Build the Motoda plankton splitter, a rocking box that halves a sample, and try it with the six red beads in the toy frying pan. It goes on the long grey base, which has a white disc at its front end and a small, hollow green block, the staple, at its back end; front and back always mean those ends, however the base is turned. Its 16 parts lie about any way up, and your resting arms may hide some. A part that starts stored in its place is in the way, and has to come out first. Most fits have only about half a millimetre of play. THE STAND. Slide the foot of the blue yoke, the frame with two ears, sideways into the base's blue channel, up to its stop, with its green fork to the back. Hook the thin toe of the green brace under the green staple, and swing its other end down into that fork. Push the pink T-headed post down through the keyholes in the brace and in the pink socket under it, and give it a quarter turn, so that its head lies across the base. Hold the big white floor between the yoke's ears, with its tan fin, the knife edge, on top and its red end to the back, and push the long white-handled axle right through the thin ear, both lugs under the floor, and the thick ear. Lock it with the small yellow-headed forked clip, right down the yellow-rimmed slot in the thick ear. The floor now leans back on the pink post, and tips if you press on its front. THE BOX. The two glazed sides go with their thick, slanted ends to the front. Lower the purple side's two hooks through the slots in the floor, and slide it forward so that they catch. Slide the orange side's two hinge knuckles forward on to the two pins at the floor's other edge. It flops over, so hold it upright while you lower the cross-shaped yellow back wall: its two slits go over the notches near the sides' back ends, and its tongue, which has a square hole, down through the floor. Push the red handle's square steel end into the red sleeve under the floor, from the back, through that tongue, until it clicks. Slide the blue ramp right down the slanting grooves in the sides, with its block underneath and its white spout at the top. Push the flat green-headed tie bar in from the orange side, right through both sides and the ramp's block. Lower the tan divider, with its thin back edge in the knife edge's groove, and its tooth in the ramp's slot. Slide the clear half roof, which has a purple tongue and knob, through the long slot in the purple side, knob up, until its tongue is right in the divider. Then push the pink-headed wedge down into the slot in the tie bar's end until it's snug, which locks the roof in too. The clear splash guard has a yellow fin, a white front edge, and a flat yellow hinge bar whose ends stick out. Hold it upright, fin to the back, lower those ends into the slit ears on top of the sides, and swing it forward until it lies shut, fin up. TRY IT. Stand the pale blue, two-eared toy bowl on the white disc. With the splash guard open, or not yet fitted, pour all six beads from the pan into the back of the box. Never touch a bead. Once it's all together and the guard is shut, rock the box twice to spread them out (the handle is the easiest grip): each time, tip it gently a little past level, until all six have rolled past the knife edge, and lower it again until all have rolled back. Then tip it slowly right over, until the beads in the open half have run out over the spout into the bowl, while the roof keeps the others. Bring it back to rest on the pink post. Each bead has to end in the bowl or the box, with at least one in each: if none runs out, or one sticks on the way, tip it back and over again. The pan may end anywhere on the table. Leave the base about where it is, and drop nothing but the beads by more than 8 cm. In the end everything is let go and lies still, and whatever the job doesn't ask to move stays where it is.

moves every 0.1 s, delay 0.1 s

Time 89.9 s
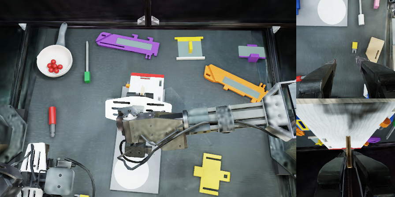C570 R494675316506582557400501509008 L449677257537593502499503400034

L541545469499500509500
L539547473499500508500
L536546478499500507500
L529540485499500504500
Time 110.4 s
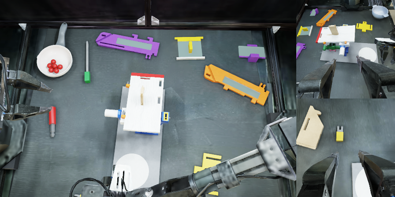C570 R463702253433574509508496600034 L445645300587548506507500400036

R483523491497502505500 L506497500
R484515493498500503500 L506498500
R489505495 L505499501
R493500498 L504498501
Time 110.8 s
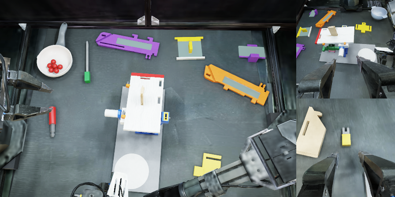C570 R458711250430570509512499599034 L446644300588548506507499400036

R496498499 L502499501
R497497500
R497497500
R497497500
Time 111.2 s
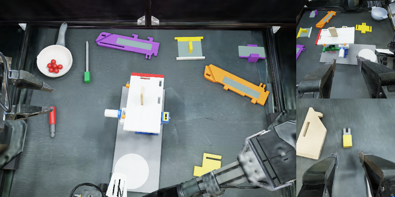C570 R457712250429570509512500599034 L446644300588548506507500400036

R498498500
R499498500
hold
hold
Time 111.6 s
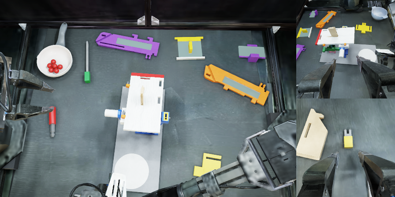C570 R457711250429570508512500599034 L446644300588548506507500400036

R495503501
R491508502
R487512503
R486514505
R488514505
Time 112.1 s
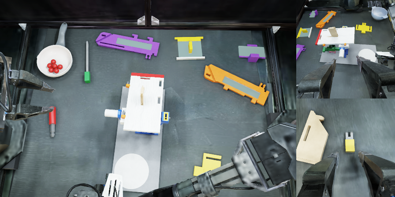C570 R454714250428569508512501599034 L446644300588548506507500400036

R489512504
R493508502
R497504501
R499501502
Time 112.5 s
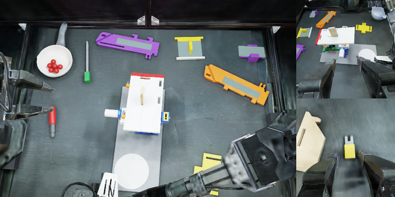C570 R451717250428569508512501599034 L446644300588548506507500400036

R500501502
hold
R500501502
R500502502
hold
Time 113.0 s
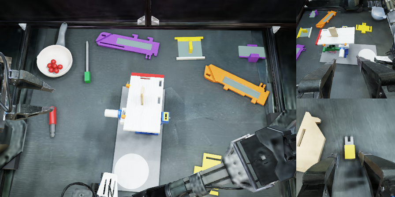C570 R451717251429569508512501599034 L446644300588548506507500400036

hold
hold
hold
R500501500500499499466
R500500500500499500466
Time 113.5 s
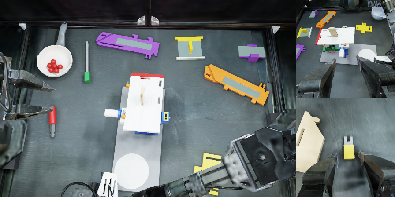C570 R451717251429570508512500599027 L446644300588548506507500400036

R500499501499500500480
R500499500499500500484
R501500500500500500484
R501500499500500500484
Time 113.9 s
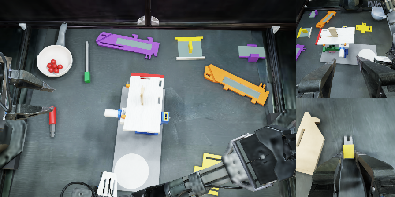C570 R450717251429570508511501599017 L446644300588548506507500400036

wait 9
R500496501
R500493501500501501490
R500484502
R500475501
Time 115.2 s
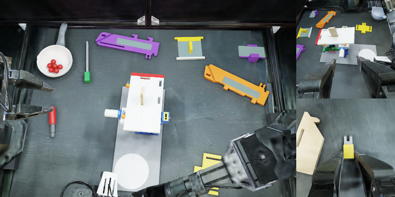C570 R451717251429570508512501599017 L446644300588548506507500400036

R502482501501500500490
R505492502501500499490
R506480506497503499490
R505460509493507500490
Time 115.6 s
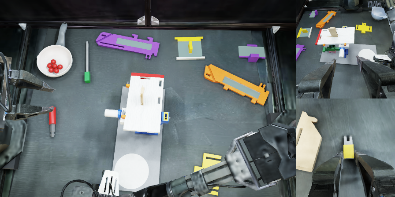C570 R453716252431572510514500599017 L446644300588548506507500400036

R508437519482518503490
R512429531474528503490
R516425540468535504490
R519426543465537504490
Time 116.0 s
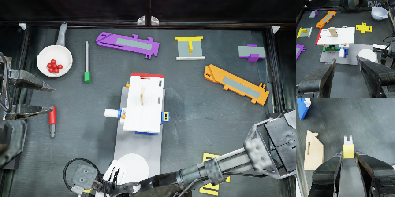C570 R456698258432573510537522590017 L446644300588548506507500400036

R523431542464538505490
R525436539464538505490
R529444538464537505490
R531450537464537506490
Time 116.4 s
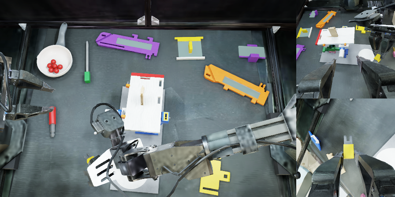C570 R464675272433574510570557544017 L446644300588548506507500400036

R534458536464538506490
R536465535465537505490
R538473533465536505490
R538479531465536506490
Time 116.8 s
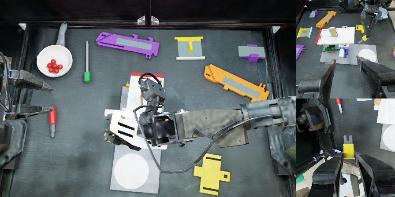C570 R476661285433573510570568478017 L446644300588548506507500400036

R540487529465537506490
R541494528465536506490
R542503526464536506490
R542509525464536506490
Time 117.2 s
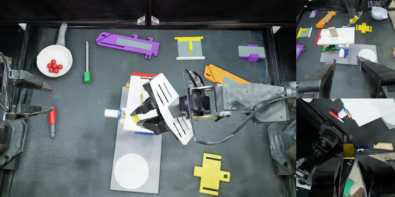C570 R491655295431572510540549423017 L446644300588548506507500400036

R539518521467533505490
R536523518469530505490
R527529513476523504490
R520533510481518503490
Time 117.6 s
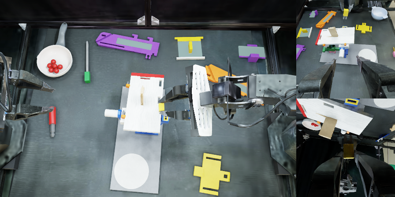C570 R505659302429570510500513401017 L446644300588548506507500400036

R509533504490509500490
R502530499497502498490
R498521498
R497516499499499497490
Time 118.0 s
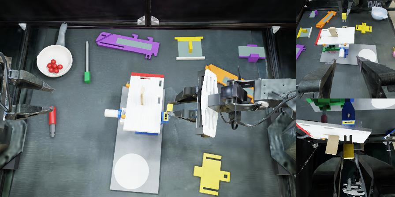C570 R510667303428569510488502401017 L446644300588548506507500400036

R497512499499499497490
R498512500500500497490
R498511500500500497490
R498511500500499497490
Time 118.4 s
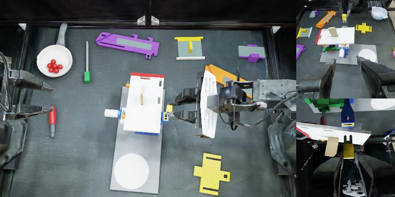C570 R509668303429570509489502401017 L446644300588548506507500400036

R499508500
R499505500
R499502500
hold
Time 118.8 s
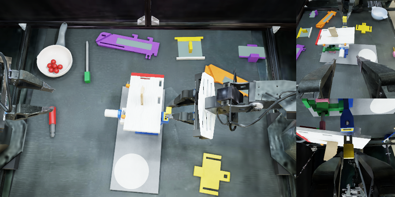C570 R509671303430571508490501401017 L446644300588548506507500400036

hold
hold
R498502501
R497504501500500502490
R497506501
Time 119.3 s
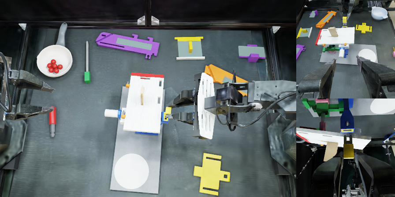C570 R509671303430571508490501401017 L446644300588548506507500400036

R498507501500500502490
R499506501
R500505501
R501503501
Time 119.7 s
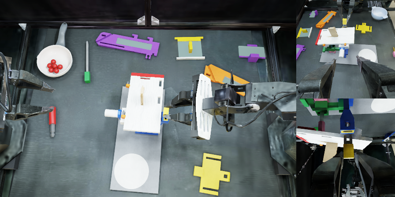C570 R508672303428569508490501401017 L446644300588548506507500400036

R501502501
R502502501
R502502501
R501501501
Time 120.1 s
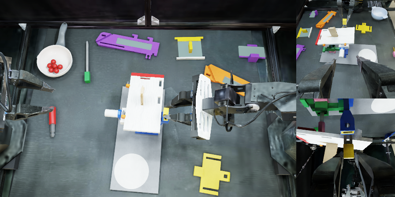C570 R508673303428569508490501401017 L446644300588548506507500400036

R500500500
hold
hold
R500502499
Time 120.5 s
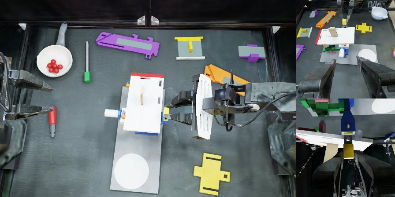C570 R508673303428569508490502401017 L446644300588548506507500400036

R500504499
R500507498
R500508499
R500509498
R500513498
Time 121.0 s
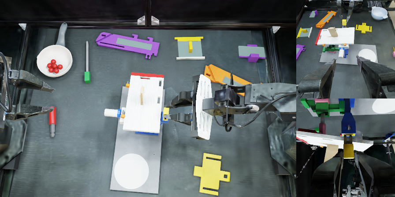C570 R508674303428568509489501401017 L446644300588548506507500400036

R501516498500499498490
R501519498
R503521498499499496490
R505523498499499494490
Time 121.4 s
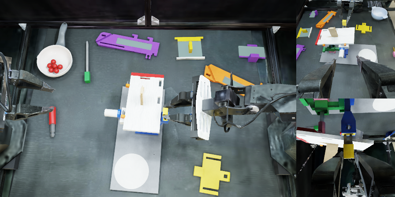C570 R507674303425566509490502401018 L446644300588548506507500400036

R507523497499499493490
R507523497499499493490
R506520499499500494490
R504516501499500495490
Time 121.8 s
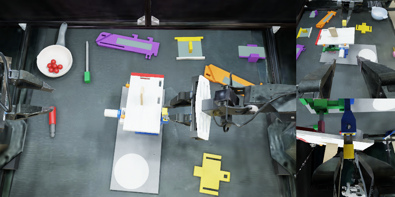C570 R507674303425566509490502401018 L446644300588548506507500400036

R504516501500500495490
R504517500499500495490
R504516500499500495490
R504517500499500495490
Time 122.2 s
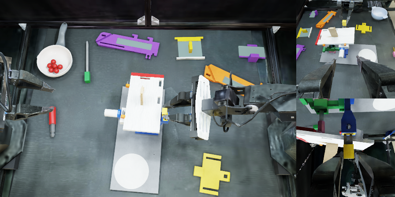C570 R507674303425566509490501401018 L446644300588548506507500400036

R504517499500500495490
R504517500500500495490
R504516499500500495490
R504517499499500495490
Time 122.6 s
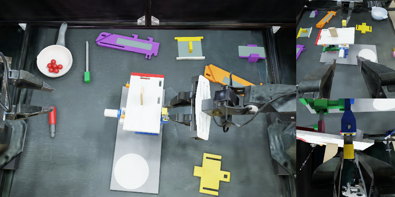C570 R507674303425565509490501401018 L446644300588548506507500400036

R504516500499499495490
R504516500499499495490
R504517500499500495490
R504517500499501495490
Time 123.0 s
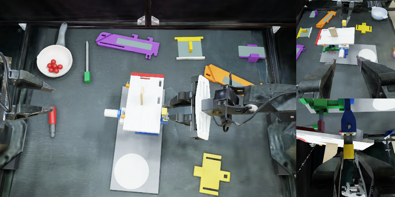C570 R506674303425565508490502400017 L446644300588548506507500400036

R505517500499500495490
R505517499500500495490
R505517500500500495490
R505517500500500495490
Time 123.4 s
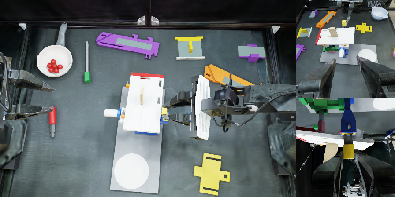C570 R506674303425565509490501401017 L446644300588548506507500400036

R505517500499500495490
R505517499499500495490
R501510496499499497490
R497502494500498499490
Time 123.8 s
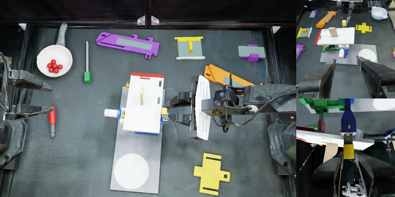C570 R506674303425565509490501401017 L446644300588548506507500400036

R496497494500498500490
R496493495500499501490
R495489495500499503490
R493483494500499504490
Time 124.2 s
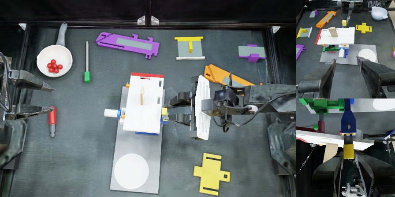C570 R506674303425566509490501401017 L446644300588548506507500400036

R496487498499500503490
R499492502499501502490
R501488503499502503490
R502482503500502504490
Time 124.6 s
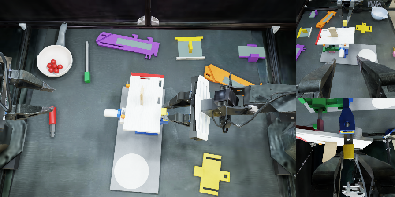C570 R506673303424565508489500401017 L446644300588548506507500400036

R503488502
R503496501501499501490
R505493502500500502490
R505486503500501505490
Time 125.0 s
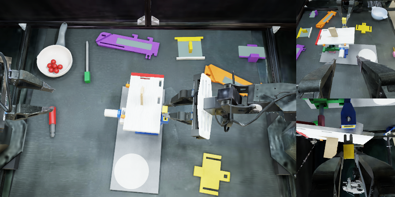C570 R507670303423563509489501401017 L446644300588548506507500400036

R504491502500502503490
R501497501
R500504498500499500490
R500506496
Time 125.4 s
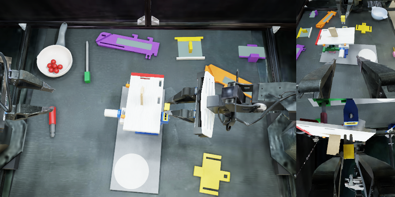C570 R508669304422561510487501401017 L446644300588548506507500400036

R500506497
R500504498
R499502497
R499502498
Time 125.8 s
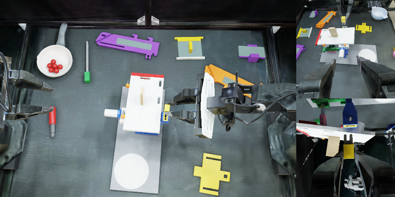C570 R508670304421561510488500401017 L446644300588548506507500400036

R499502498
R499501498
R500501498
R500500498
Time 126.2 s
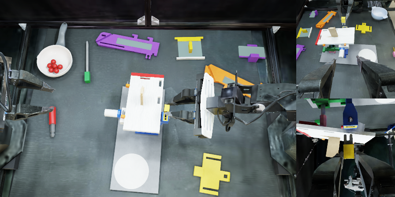C570 R508670304422561510488500401017 L446644300588548506507500400036

R500500498
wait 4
R500502499500500501490
R499504498500500502490
R499504498500500504490
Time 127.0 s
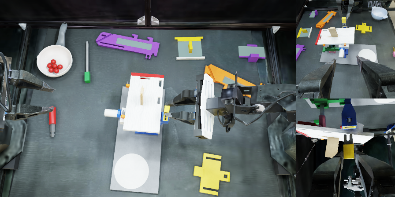C570 R508671303421561510488500401017 L446644300588548506507500400036

R499505498500500504490
R499505499500500504490
R499506499500500504490
R500504500499501503490
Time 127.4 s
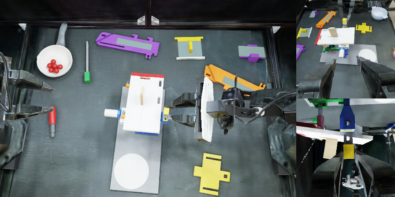C570 R507672303419557510488501401017 L446644300588548506507500400036

hold
hold
hold
hold
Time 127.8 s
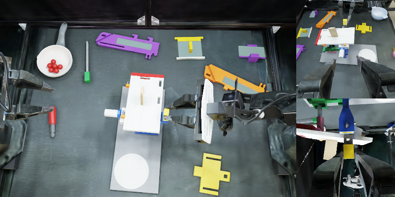C570 R508673302418556511487501401017 L446644300588548506507500400036

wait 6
R500502500500500500490
R500504500
R500506500
R500507500
R500509500
R500513500
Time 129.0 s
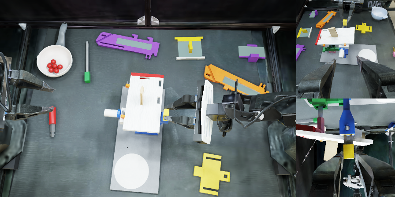C570 R507674302418555512486501401017 L446644300588548506507500400036

R500516500
R501519500500498498490
R503520499500497496490
R505521499500498494490
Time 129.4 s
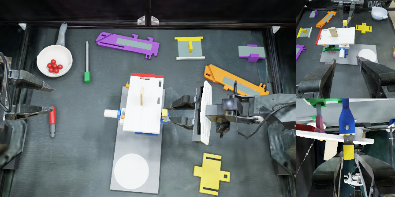C570 R506674302416552512486500401018 L446644300588548506507500400036

R506518499499499494490
R506518500499499494490
R505514501498500496490
R503510502498501497490
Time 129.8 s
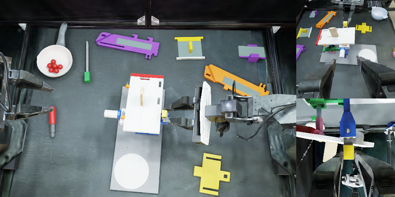C570 R506675302416553511488502401017 L446644300588548506507500400036

R503510502498501497490
R503511501498501497490
R503510502498501497490
R504511502498501496490
R504511502498501496490
R503510501498501497490
R504511501498501496490
R504511501498501496490
R504511502498501496490
R504511502498501496490
R504511501498501496490
R504511501498501496490
R504511501498501497490
R504511502498501496490
R504509502498502497490
R505507501499502497490
R503504501499502498490
R502501500500502499490
